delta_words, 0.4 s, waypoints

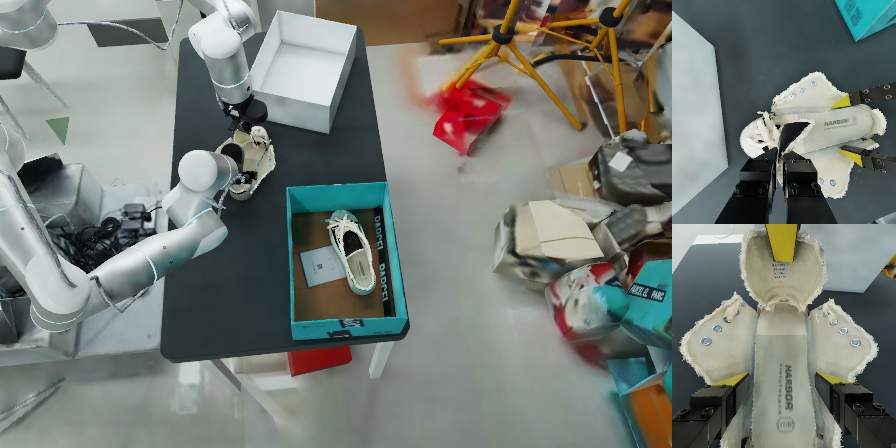R -290 1349 873, 10 84 53, 98 -1 -19, 71. L -272 1268 980, 3 100 5, -38 5 -92, 6. Camera 1392, 0 89 46, 100 0 0

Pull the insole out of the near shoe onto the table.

R down 12 away 1 tipaway 0 close 3 L left 1 away 1 tipaway 0 close 6
